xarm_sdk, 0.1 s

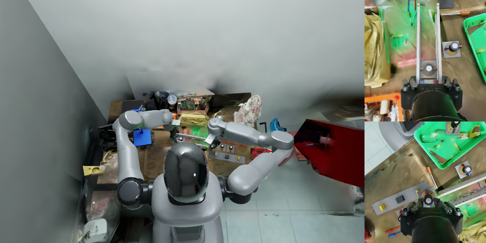R 382 -201 111, 0 -1 -100, 62 78 -1, 28. L 502 30 26, -7 -26 -96, -96 26 0, 65. Camera -193 9 1502, 49 -1 -87, -6 -100 -2
right.set_servo_cartesian([381.8, -201.4, 111.1, -179.2, 0.4, 141.6])
right.set_gripper_position(232)
left.set_servo_cartesian([502.1, 30.1, 26.0, -179.9, -15.4, -105.4])
left.set_gripper_position(543)

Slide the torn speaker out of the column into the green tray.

right.set_servo_cartesian([363.1, -179.8, 123.4, -179.7, 0.0, 142.3])
right.set_gripper_position(0)
left.set_servo_cartesian([502.1, 30.0, 26.2, -180.0, -15.4, -105.4])
left.set_gripper_position(199)
